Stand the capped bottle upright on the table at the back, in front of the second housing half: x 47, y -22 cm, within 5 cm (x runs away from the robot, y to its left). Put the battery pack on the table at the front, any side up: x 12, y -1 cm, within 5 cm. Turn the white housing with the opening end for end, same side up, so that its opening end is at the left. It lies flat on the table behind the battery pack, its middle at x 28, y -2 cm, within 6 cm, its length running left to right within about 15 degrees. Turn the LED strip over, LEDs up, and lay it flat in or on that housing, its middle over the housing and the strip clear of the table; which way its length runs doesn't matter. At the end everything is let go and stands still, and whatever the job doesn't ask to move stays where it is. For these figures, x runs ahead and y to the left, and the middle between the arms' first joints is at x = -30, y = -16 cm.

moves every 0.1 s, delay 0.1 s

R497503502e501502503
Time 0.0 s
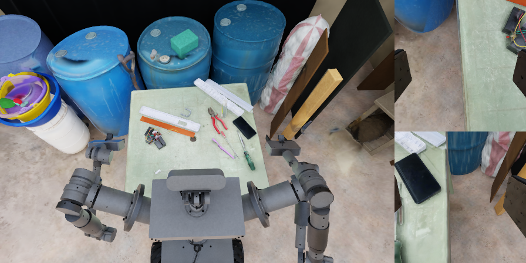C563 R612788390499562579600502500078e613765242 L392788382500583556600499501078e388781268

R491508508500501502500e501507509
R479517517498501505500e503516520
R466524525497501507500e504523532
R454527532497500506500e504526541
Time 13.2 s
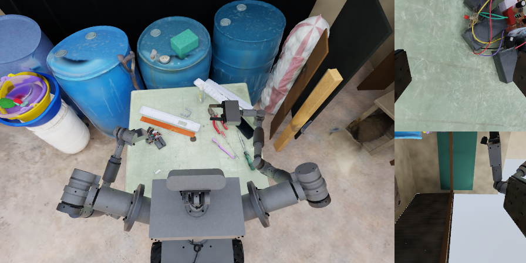C563 R522783426400491496504499400078e582770342 L424814394510597523592482534078e393784301

L536516513486487501500e515492550
L529511511487487503500e515490546
L524506510489488505500e514489541
L518503508492489505500e512489533
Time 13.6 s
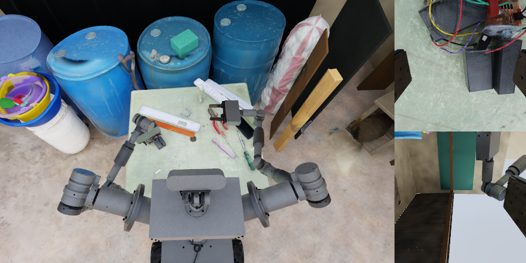C563 R522783426400491496504499400078e582770342 L437820399504600505583494555078e398781319

L512501506495492504500e509492523
L506500504497496502500e505495514
L503499502e502498506
hold
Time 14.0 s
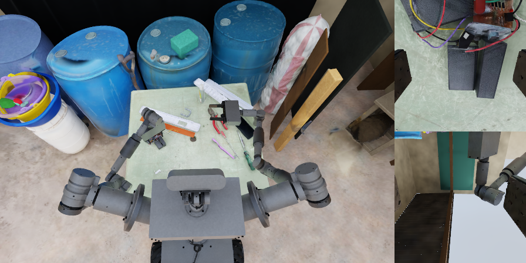C563 R522783426400491496504499400078e582770342 L440821400500600500579500561078e400779327

hold
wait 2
L504505499500501500500
L508509497500503500500
L509510496500504500500
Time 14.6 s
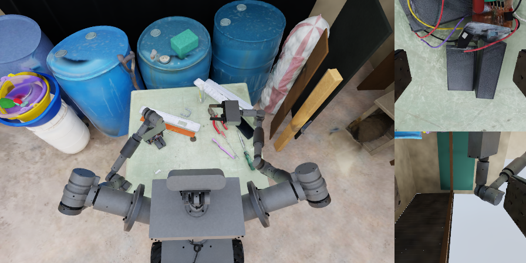C563 R522783426400491496504499400078e582770342 L441822400500600500580500559078e401778327

L508509496500504500500
L504511498
L501513500
L500515500
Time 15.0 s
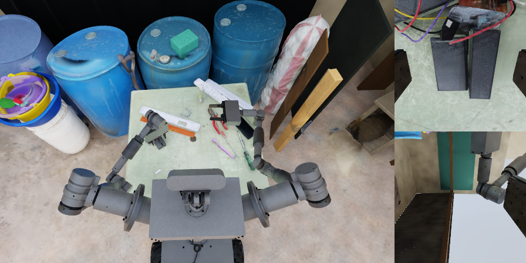C563 R522783426400491496504499400078e582770342 L444826400500600500583500556078e401779325

L500515499
L500514499
L500514500
L500509500500500500466
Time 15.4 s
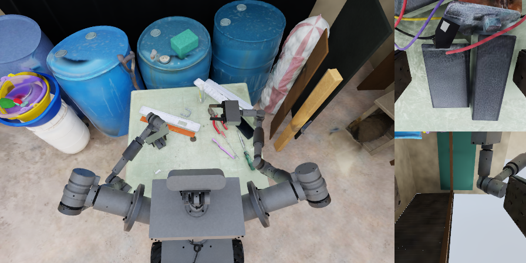C563 R522783426400491496504499400078e582770342 L444832400500600500582500557078e401779324

L500503499500500500466
L500500500500500500484
L500500500500500500486
L500500500500500500486
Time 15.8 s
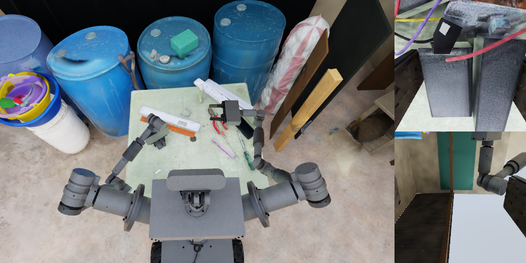C563 R522783426400491496504499400078e582770342 L444833400500600500583500556059e401780324

L500500500500500500486
L500491500
L500483500
L499471499
L501458501
L501473502
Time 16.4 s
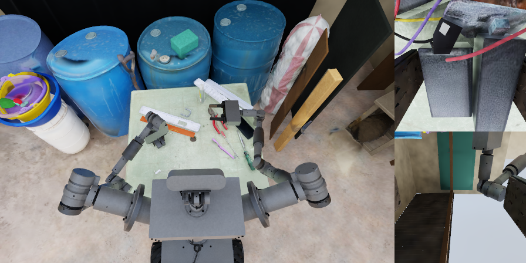C563 R522783426400491496504499400078e582770342 L444822398500600499583500556059e401779325

L501492502
hold
hold
hold
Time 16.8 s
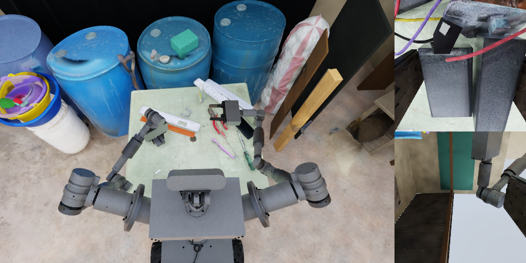C563 R522783426400491496504499400078e582770342 L444820398500600499583500556059e402778327

L508501497e500499501
L528504488e500498503
L547509476e500497504
L555513465e501497504
L547514462e500498502
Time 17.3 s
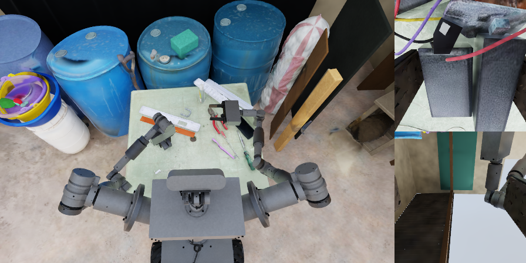C563 R522783426400491496504499400078e582770342 L461824390500600499582500557059e402777328

L530511472e500499501
L511505488e500499501
L501501498
hold
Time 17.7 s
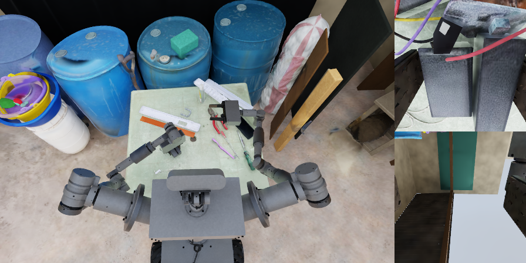C563 R522783426400491496504499400078e582770342 L469826383500600499583500556059e402777329

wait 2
L500506500
L500512500
L500515500
L500514499
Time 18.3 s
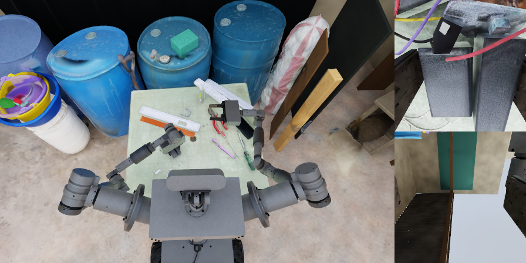C563 R522783426400491496504499400078e582770342 L469830383500600499582500557059e401777328

L499510499
L499507500
L500504500500500500514
L500501500500500500514
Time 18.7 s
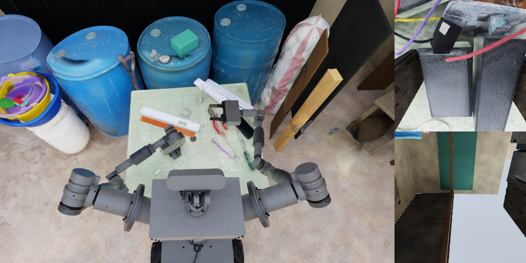C563 R522783426400491496504499400078e582770342 L469833383500600500582500557066e401778327

L500500500500500500506
hold
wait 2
L500493500
L500485500
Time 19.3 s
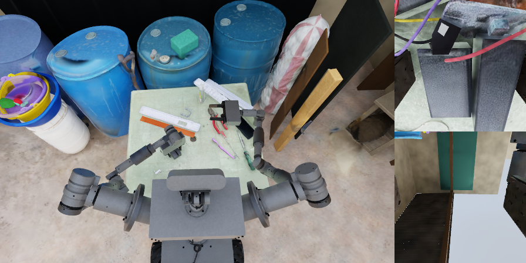C563 R522783426400491496504499400078e582770342 L469832383500600500582500557072e401777328

L500475500
L500469501
L501461506500500500478
L501454510500500500478
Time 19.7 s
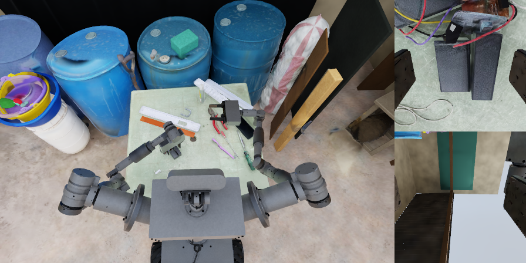C563 R522783426400491496504499400078e582770342 L468820384499600500582501557058e403776331

L501471508500501500492
L501492503
hold
hold
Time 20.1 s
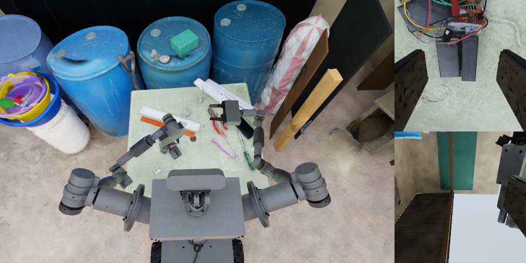C563 R522783426400491496504499400078e582770342 L469812387500600501583500556051e404773337

hold
L499502505500498500500e499499502
L495509521500493501500e498495509
L488517540500487501500e496490517
L481520556500481501500e494485524
L474521566500478501500e494481529
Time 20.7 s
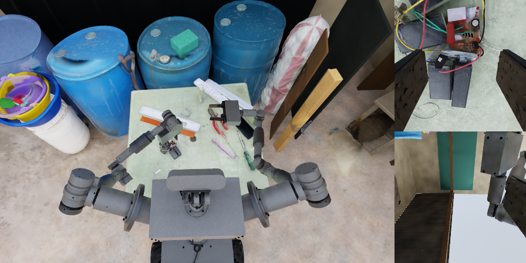C563 R522783426400491496504499400078e582770342 L463819401498600499571502571051e403770342

L469518569501477501500e495479530
L466515566501476500500e495478528
L468511558501478499500e495479525
L474506545501483498500e496483519
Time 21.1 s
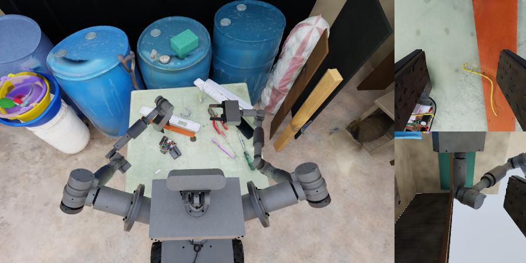C563 R522783426400491496504499400078e582770342 L449827427498600499543502590051e401762352

L484502527501490499500e498490511
L494500510501496500500e499496504
L499500502
hold
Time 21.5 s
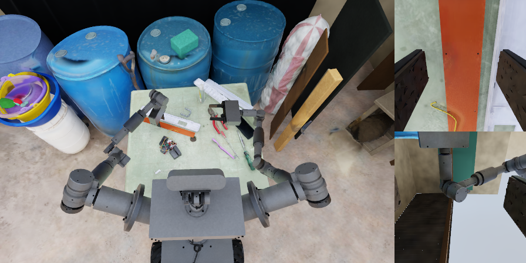C563 R522783426400491496504499400078e582770342 L444827434499600500535500594051e400759356

hold
hold
L499504496
L497509492
L497509492499499500500
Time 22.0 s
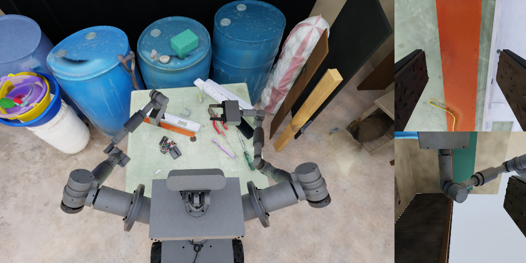C563 R522783426400491496504499400078e582770342 L445828433500600501535500594051e400759355

L498511495
L499511499
L501510504
L503508507
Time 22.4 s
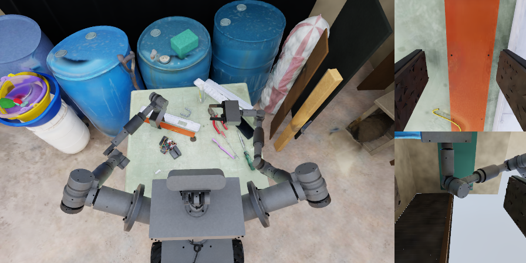C563 R522783426400491496504499400078e582770342 L444833432500600499533501594051e399761354

L502506505
L501504502
L500504500
L500504500
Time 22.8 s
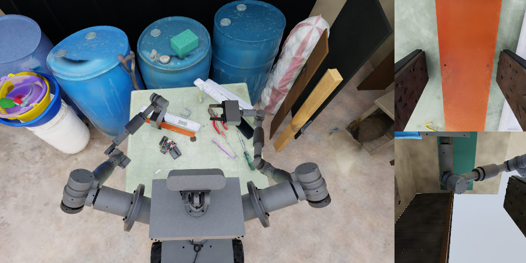C563 R522783426400491496504499400078e582770342 L444835433499600499534501594051e400760354

L501502500500500500480
L501501500501500500480
L500500500500500500492
L500500500500500500494
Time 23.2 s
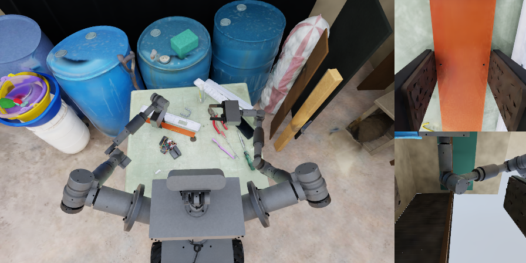C563 R522783426400491496504499400078e582770342 L445835434499600500534500594037e400761353

L499500500500500500494
L499501500500500500494
L500496501507500497504
L501492501515500494500
L498496500517500493500
L498498500517500493500
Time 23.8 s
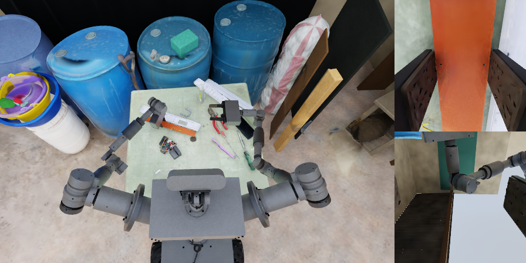C563 R522783426400491496504499400078e582770342 L446832435507598518534481592037e394767345

L499498501517500494500
L499499501517500494500
L498499500516499493500
L498499499516499493500
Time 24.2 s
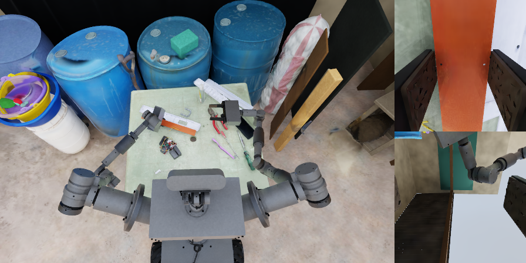C563 R522783426400491496504499400078e582770342 L446831436515589543530455584037e386774331

L500495505509500496500
L503491511
L504491510
L502496504
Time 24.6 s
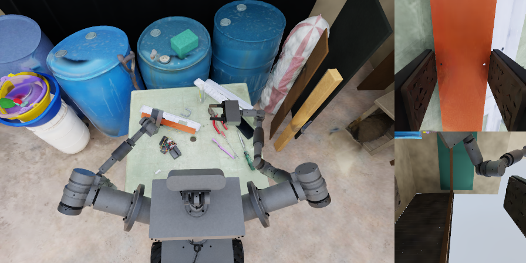C563 R522783426400491496504499400078e582770342 L447828439518585550529447580037e384777325

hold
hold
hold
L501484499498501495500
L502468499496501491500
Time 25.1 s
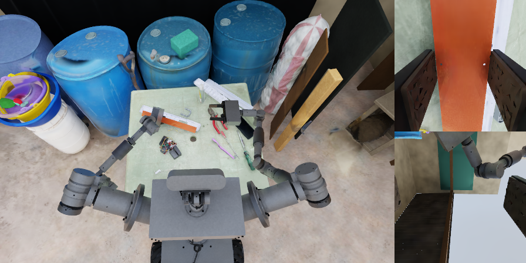C563 R522783426400491496504499400078e582770342 L447827438521585548528448581037e383776326

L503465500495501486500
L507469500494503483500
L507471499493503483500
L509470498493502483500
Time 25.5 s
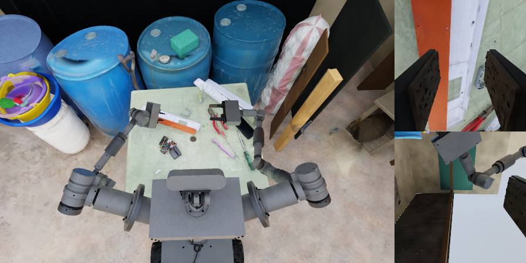C563 R522783426400491496504499400078e582770342 L450813438541582540519450584032e380775328

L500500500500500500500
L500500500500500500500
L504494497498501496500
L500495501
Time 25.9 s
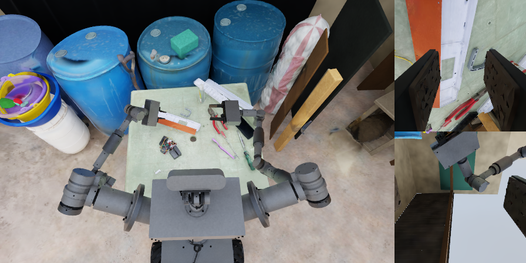C563 R522783426400491496504499400078e582770342 L450810438547580538516450585032e380774329

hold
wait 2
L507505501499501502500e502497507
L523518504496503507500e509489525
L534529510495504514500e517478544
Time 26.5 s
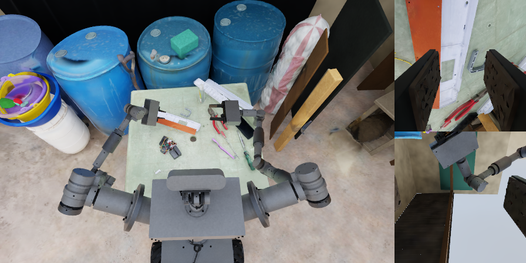C563 R522783426400491496504499400078e582770342 L454814438543583535520454587032e382771335

L529532520497503520500e523467555
L513526529499501523500e526462554
L497514534502499521500e524464545
L494503527503498514500e516475528
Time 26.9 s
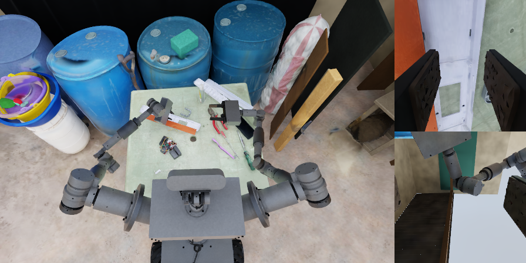C563 R522783426400491496504499400078e582770342 L460826448517594530533466588032e389760352

L496499512502499506500e507489511
L500498503
hold
hold
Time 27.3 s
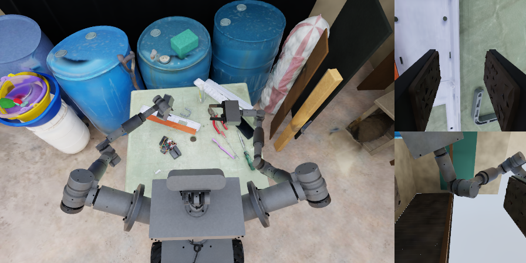C563 R522783426400491496504499400078e582770342 L459825451512594532534466588032e392755358

hold
L501505503
L500511505
L500513506
L501510504
L503506506
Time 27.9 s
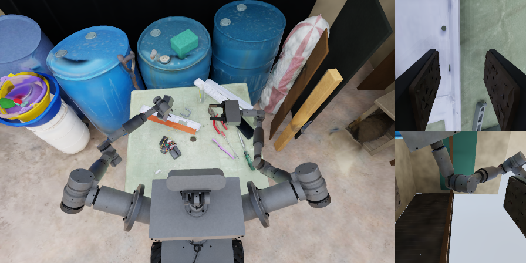C563 R522783426400491496504499400078e582770342 L458830453511594532534466588032e394755358

L504504508
L505501511
L506500512
L506499511
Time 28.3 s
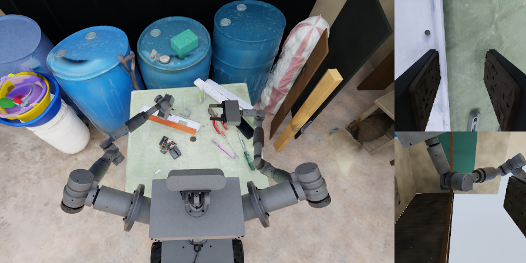C563 R522783426400491496504499400078e582770342 L460832457511594532534466588032e397753360

L505499509500502500500
L505499508500504500500
L504498507500503499500
L502493501
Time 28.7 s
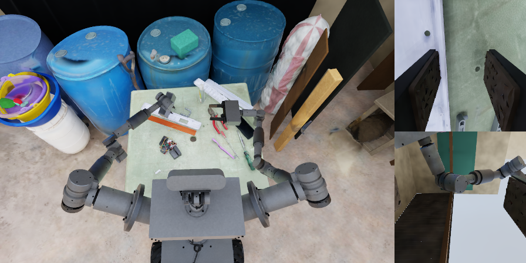C563 R522783426400491496504499400078e582770342 L461831461513594531537466587032e400751362

L498488495
L495484493496500502518
L491480495493499504518
L496486498496499502505
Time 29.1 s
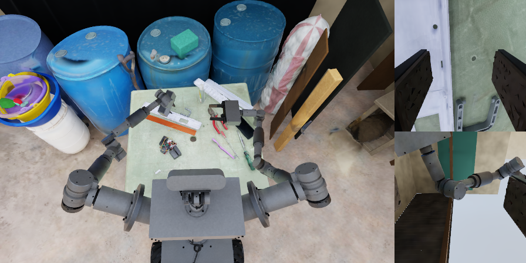C563 R522783426400491496504499400078e582770342 L459826458510596526537473589050e399749363

L501494501
hold
hold
hold
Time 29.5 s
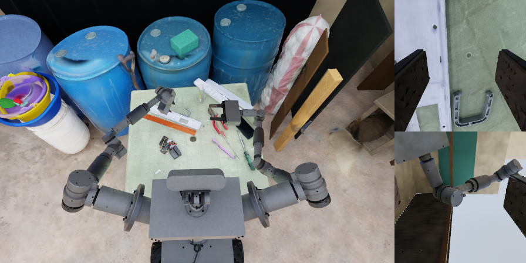C563 R522783426400491496504499400078e582770342 L461822459511596526538472588050e399747365

hold
L490503489495499502500e496498501
L469511462485498506500e485496502
L453513443479498510500e476495502
L459509452482498509500e480496501
L481503479492499504500e491498500
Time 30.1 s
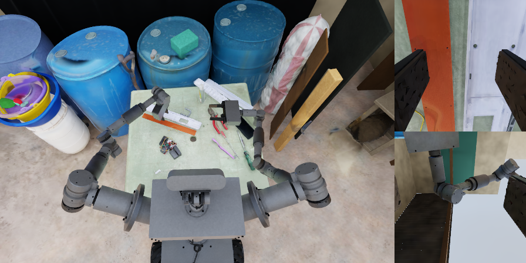C563 R522783426400491496504499400078e582770342 L446827440500600502536499593050e394746365

L496500496
hold
hold
hold
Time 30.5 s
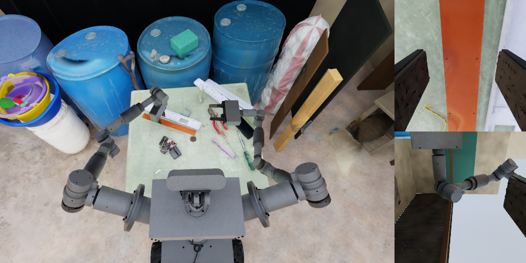C563 R522783426400491496504499400078e582770342 L445827439499600500536500593050e393745365

L499503499
L499506498
L499506497
L499506497
L499505498
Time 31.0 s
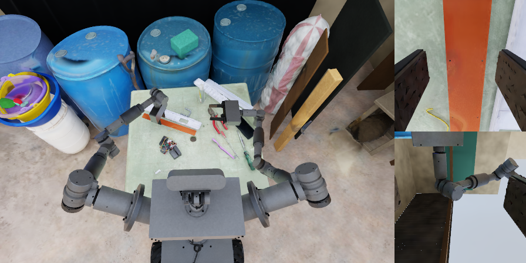C563 R522783426400491496504499400078e582770342 L445829438500600500536500593050e392746365

L499504498
L500504499
L500504500
L500504500
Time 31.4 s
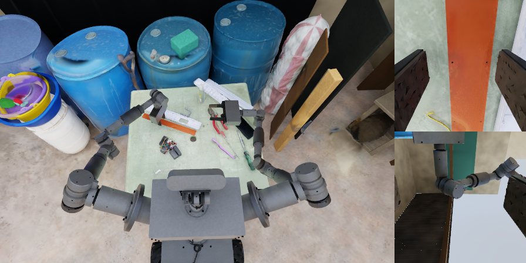C563 R522783426400491496504499400078e582770342 L445831437500600500536500593050e392747364

L500503500
L501503500
L500503500
L500503500
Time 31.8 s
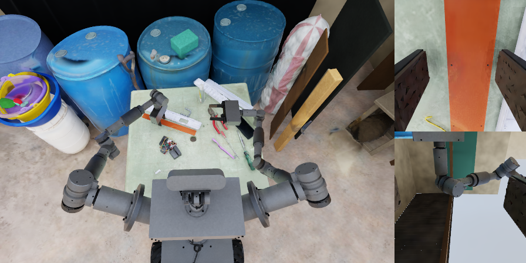C563 R522783426400491496504499400078e582770342 L445832438500600500536500593050e393747364

L500502500
L500502500
L501502501
L501502502
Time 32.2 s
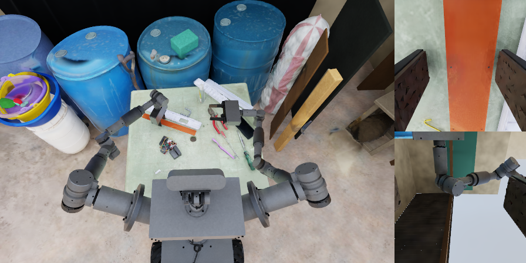C563 R522783426400491496504499400078e582770342 L445833438500600500536500593050e393747364

L501502501
L501502501
L501502502
L501501501
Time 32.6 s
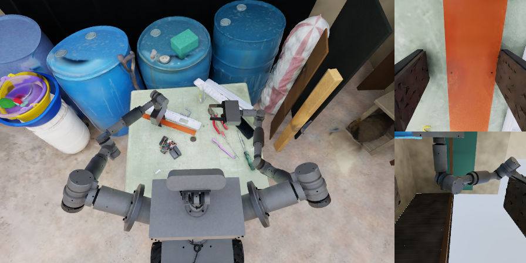C563 R522783426400491496504499400078e582770342 L444834438499600500536500593050e394748364

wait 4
L500501500
hold
L500501500
L500501500
L500502500
hold
L500500500
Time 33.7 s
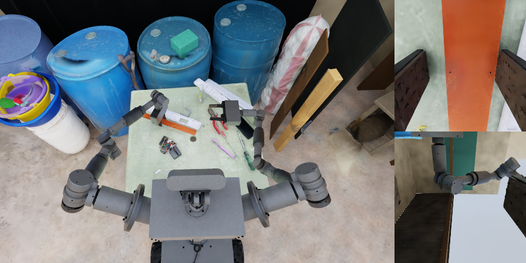C563 R522783426400491496504499400078e582770342 L445834439499600500536500593050e394747364

hold
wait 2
L500500500500500500481
L500500500500500500481
L500500500500500500493
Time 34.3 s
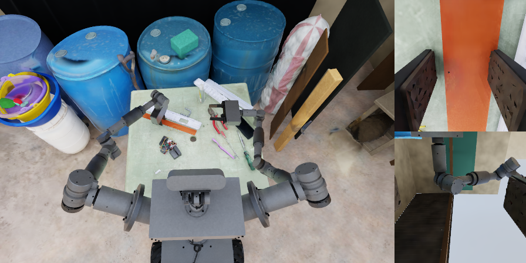C563 R522783426400491496504499400078e582770342 L445834439499600500536500593033e394747364

hold
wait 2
L500493500
L500485500
L501467500
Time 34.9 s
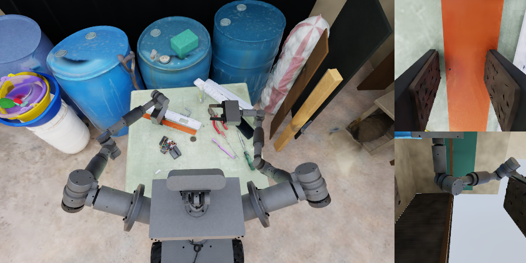C563 R522783426400491496504499400078e582770342 L445832438499600500536500593032e393746365

L500452501
L500469502
L499491501
hold
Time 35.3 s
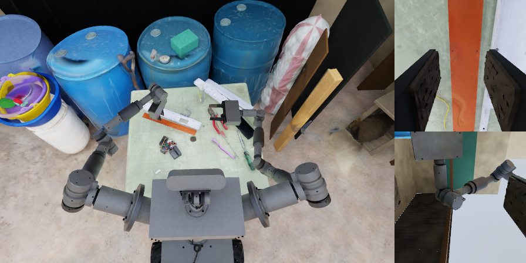C563 R522783426400491496504499400078e582770342 L445819439499600501536499593032e391743366

hold
hold
hold
L500506499500500500518
L499512499500500500518
